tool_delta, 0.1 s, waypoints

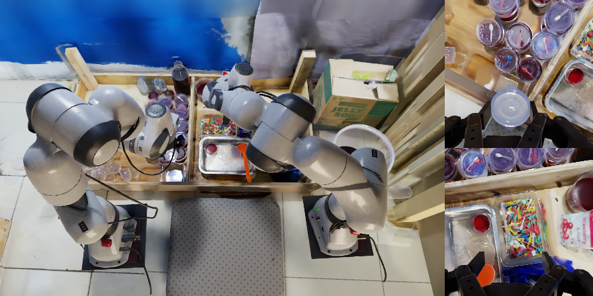R 8 1329 734, -19 98 0, 15 3 99, 88. L -222 1288 530, -1 100 -3, 88 2 47, 61. Camera 1489, 0 92 40, 100 1 0

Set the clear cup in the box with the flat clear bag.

R500516535496479506500 L485480538499502530460
